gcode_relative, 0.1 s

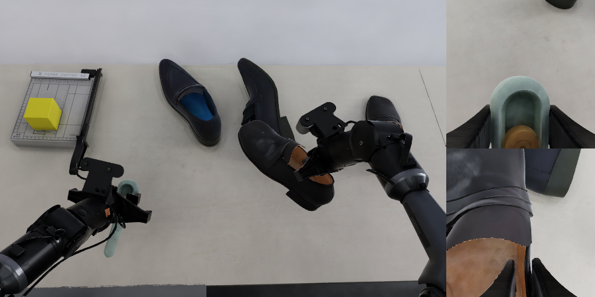R 311 -222 185, 27 23 -94, 53 -85 -6, 13. L 257 173 145, 55 -21 -81, -32 -95 3, 42. Camera -11 3 859, 47 -5 -88, -4 -100 4

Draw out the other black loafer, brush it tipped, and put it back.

T1 G91 G1 X-2.4 Y11.3 Z-6.2 A2.8 B1.2 C1.8 S0.0
T2 G91 G1 X0.0 Y0.0 Z0.0 A0.0 B0.0 C0.0 S0.1
